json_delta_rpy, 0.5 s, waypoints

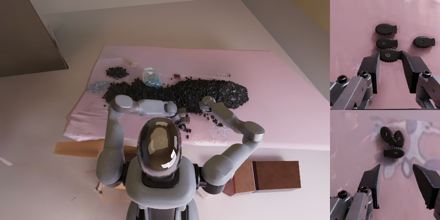R 534 -395 42, 4 -40 -91, -100 -8 0, 42. L 471 -147 32, -3 -44 -90, -100 2 3, 29. Camera -196 -27 1273, 56 3 -83, 5 -100 0

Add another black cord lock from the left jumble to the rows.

{"right": {"position": {"x": 2.2, "y": -3.9, "z": -4.0}, "rotation": {"roll": 0.1, "pitch": -0.1, "yaw": 0.0}, "grip": 0.43}, "left": {"position": {"x": 4.0, "y": 0.2, "z": -8.0}, "rotation": {"roll": 0.2, "pitch": -0.2, "yaw": 0.1}, "grip": 0.22}}
